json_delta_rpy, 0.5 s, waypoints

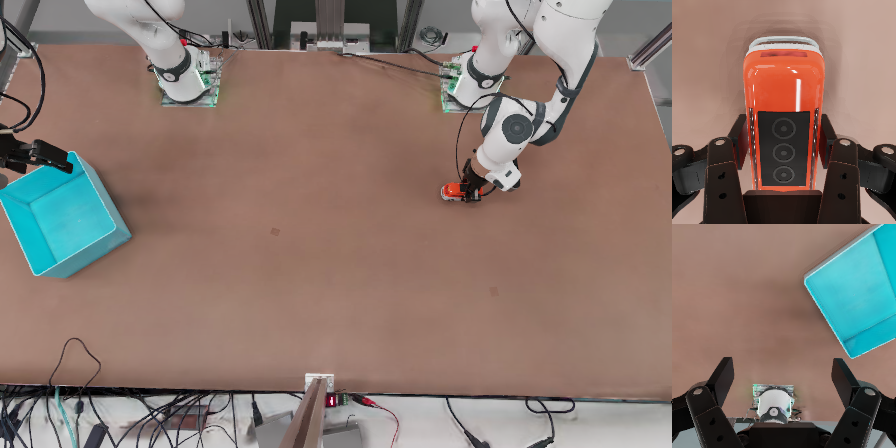R 546 -549 416, -12 0 -99, 3 -100 -1, 88. L 400 446 26, 0 1 -100, 100 -2 0, 50. Camera 860 28 1031, -32 0 -95, -2 100 1

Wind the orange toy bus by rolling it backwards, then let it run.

{"left": {"position": {"x": -12.8, "y": 5.3, "z": -4.5}, "rotation": {"roll": -0.7, "pitch": 0.6, "yaw": -0.5}, "grip": 0.12}}
